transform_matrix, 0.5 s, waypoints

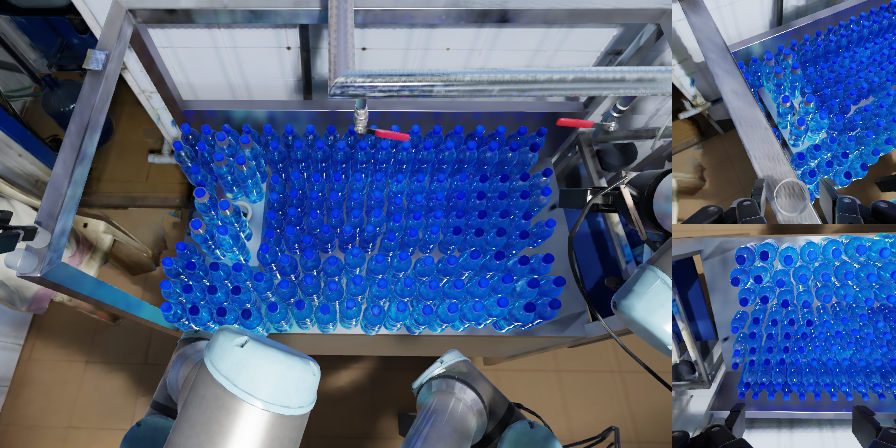R 370 -379 518, 48 -3 -88, 3 100 -2, 88. L 316 486 524, 39 -21 -90, -46 -89 0, 48. Camera 82 2 1064, 41 1 -91, 1 -100 -1
right matrix: -0.877 0.030 0.479 0.370 0.019 0.999 -0.028 -0.379 -0.479 -0.016 -0.877 0.518; gripper: 0.088
left matrix: 0.796 -0.463 0.390 0.316 -0.414 -0.886 -0.207 0.486 0.441 0.003 -0.897 0.524; gripper: 0.048

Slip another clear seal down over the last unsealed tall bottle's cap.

left matrix: 0.796 -0.463 0.389 0.316 -0.415 -0.886 -0.205 0.485 0.440 0.002 -0.898 0.492; gripper: 0.043
